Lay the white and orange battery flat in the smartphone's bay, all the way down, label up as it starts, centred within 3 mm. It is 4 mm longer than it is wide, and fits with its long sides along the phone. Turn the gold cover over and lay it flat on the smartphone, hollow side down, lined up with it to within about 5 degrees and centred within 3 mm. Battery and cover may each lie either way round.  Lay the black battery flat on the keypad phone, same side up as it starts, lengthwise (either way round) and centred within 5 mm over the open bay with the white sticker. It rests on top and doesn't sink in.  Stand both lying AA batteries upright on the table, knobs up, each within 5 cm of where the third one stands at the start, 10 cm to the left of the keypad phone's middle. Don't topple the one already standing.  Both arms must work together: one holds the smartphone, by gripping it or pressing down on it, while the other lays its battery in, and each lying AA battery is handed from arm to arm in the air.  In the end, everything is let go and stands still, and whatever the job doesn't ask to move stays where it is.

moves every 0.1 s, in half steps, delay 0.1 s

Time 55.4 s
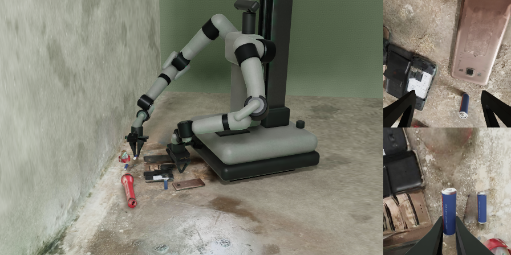C520 R436705705498595470400500507013e486603766 L484700667494596529546528416069e562622633

R546456457472476496490 L460438494532484505485
R545458459472476496490 L461440496532484505490
R547458458470476493490 L461440496532484505485
R550458457470476493490 L458436498532486505491
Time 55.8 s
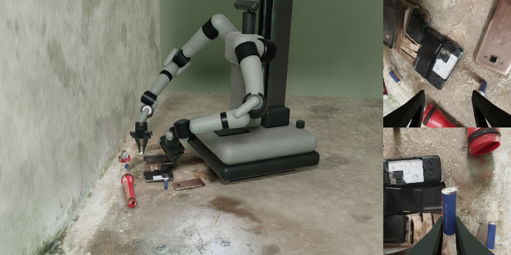C520 R444697696505587451400501491013e487601774 L477688667487586549554547430049e559619632

R554460458470476493490 L458436498532486505485
R557462455471476492490 L454434502534484506491
R556464457471476492490 L456440505532486505493
R555462454470474493490e510522512 L459448506530486507500
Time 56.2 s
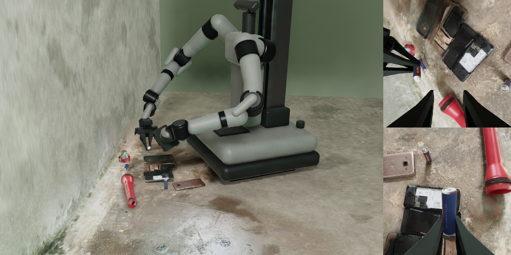C520 R453689687517575436403501474013e488601778 L469677667479573565559562449032e557617631

R532474471482484496490e507518509 L470470512518492504500
R514490490494494498490 L481492517508496503500
R508500501 L491506514
R507498498 L493508512
